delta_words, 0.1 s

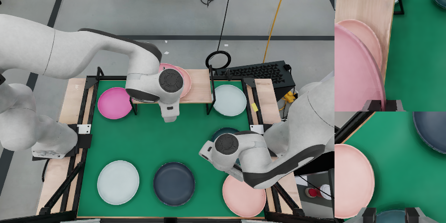R 232 875 121, 17 98 -11, -79 20 59, 30. L -7 737 380, -6 96 28, 13 29 -95, 5. Camera 1007, 0 92 40, 100 0 0

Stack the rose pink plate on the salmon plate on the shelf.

R right 10 down 18 near 22 tipnear 1 ccw 3 tipright 1 close 1 L right 18 down 16 away 25 tipaway 1 cw 5 tipright 1 close 5
